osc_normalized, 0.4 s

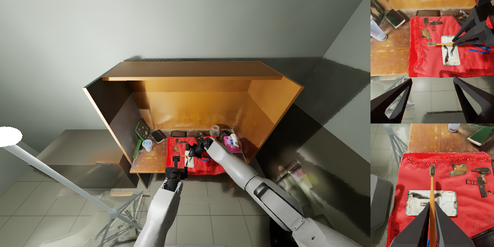R 654 28 76, 7 61 -79, 100 0 9, 11. L 524 115 116, 70 -2 -71, -2 -100 1, 89. Base. Camera 155 60 862, 74 0 -67, 0 -100 0

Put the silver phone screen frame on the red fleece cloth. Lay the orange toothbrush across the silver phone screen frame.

[0.005, -0.006, 0.000, 0.000, 0.000, 0.000, 0.92, 0.008, 0.032, 0.003, 0.013, -0.005, 0.008, -0.99, 0.000, 0.000, 0.000]
